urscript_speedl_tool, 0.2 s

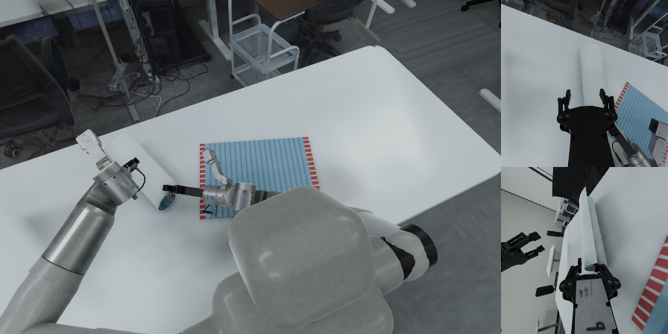R -247 909 514, -90 30 30, 40 85 34, 27. L -364 799 507, -33 73 59, 75 -17 64, 70. Camera 990, 0 84 55, 100 0 0

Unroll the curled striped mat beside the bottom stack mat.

speedl(in_tool([0.002, 0.012, 0.013, 0.00, 0.00, 0.00]), a=5) # right
rq_move(224) # right
speedl(in_tool([0.001, 0.001, -0.002, 0.01, 0.00, 0.00]), a=5) # left
rq_move(0) # left
